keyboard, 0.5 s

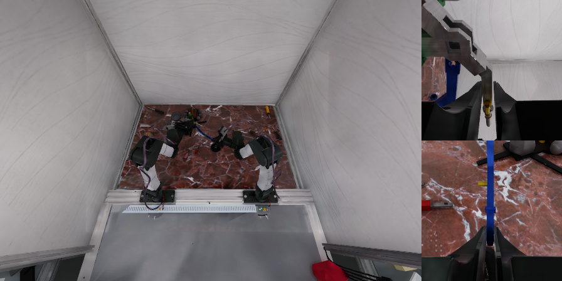R 32 894 541, -85 18 49, 49 -2 87, 8. L -112 791 612, 34 -3 94, -4 -100 -2, 10. Camera 964, 1 86 51, 100 -1 0

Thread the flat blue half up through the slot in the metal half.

R> d12 f1 s6 i1 x8 L> x10
